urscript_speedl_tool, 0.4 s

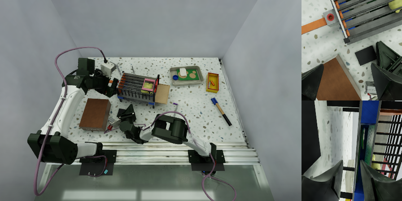R -125 802 400, -27 13 96, -5 -99 12, 31. L -229 646 435, 34 77 54, 84 0 -54, 84. Camera 860, 0 87 49, 100 0 0

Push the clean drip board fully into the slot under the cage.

speedl(in_tool([0.009, 0.132, -0.033, 0.00, -0.01, 0.00]), a=5) # right
rq_move(14) # right
speedl(in_tool([0.000, 0.000, 0.000, 0.00, 0.00, 0.00]), a=5) # left
rq_move(5) # left
